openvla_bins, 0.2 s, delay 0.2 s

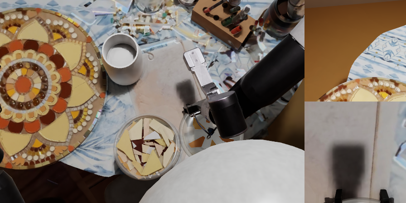R 127 5 1017, -10 -9 99, 93 -37 6, 52. L -403 -71 864, -34 -62 71, 90 -43 6, 69. Camera 1019, 0 -16 -99

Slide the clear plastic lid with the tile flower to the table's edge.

129 129 128 128 128 128 191 128 128 128 128 128 128 255
